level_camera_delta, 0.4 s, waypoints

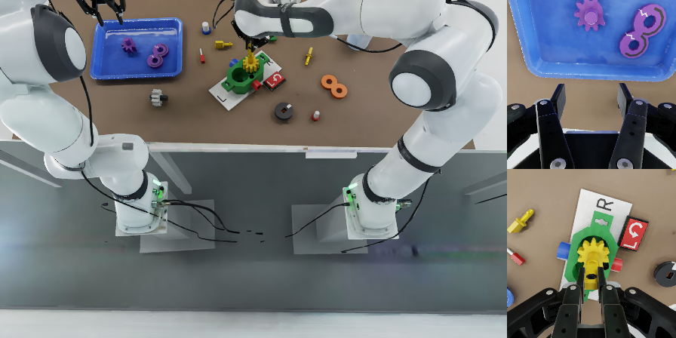R 2 839 691, -2 100 3, 84 3 -54, 17. L -445 810 757, 3 97 -25, 99 0 10, 58. Camera 1001, 1 95 31, 100 -1 0

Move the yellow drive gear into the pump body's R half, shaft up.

R500504500501500500483 L500500500499500500499
